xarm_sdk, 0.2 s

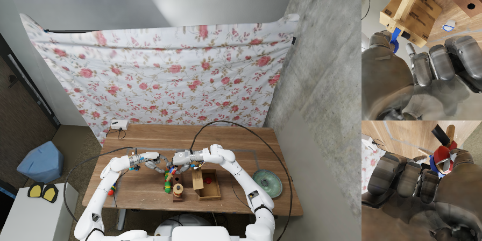R 433 98 291, -2 29 -96, -48 -84 -25, 29, tips -57 -144 234, -56 -184 235, -29 -144 135, -8 -146 131, 11 -151 124. L 451 151 279, -42 -64 -65, 89 -44 -13, 33, tips -69 145 223, -69 186 224, -32 151 125, -12 153 123, 9 160 116. Camera -103 62 1332, 67 0 -75, 0 -100 0
right.set_servo_cartesian([432.9, 98.4, 291.2, -165.3, 8.9, -27.2])
right.set_gripper_position(263)
right.move_thumb(-57.5, -143.6, 233.9)
right.move_index(-56.3, -184.5, 235.3)
right.move_middle(-29.0, -143.6, 134.6)
right.move_ring(-7.7, -146.1, 130.6)
right.move_little(11.2, -151.4, 124.0)
left.set_servo_cartesian([451.0, 150.8, 279.4, -168.2, 48.6, 72.3])
left.set_gripper_position(296)
left.move_thumb(-68.9, 144.5, 223.5)
left.move_index(-68.5, 186.4, 223.8)
left.move_middle(-31.8, 150.9, 125.5)
left.move_ring(-11.9, 153.3, 122.9)
left.move_little(8.8, 160.2, 115.9)

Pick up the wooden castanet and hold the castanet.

right.set_servo_cartesian([431.0, 101.3, 291.5, -165.2, 8.3, -26.6])
right.set_gripper_position(0)
right.move_thumb(-57.8, -143.0, 234.0)
right.move_index(-56.0, -183.8, 235.1)
right.move_middle(-29.0, -143.7, 134.5)
right.move_ring(-7.6, -146.0, 130.7)
left.set_servo_cartesian([453.2, 149.5, 280.0, -168.3, 49.2, 71.8])
left.set_gripper_position(323)
left.move_index(-68.5, 186.2, 223.8)
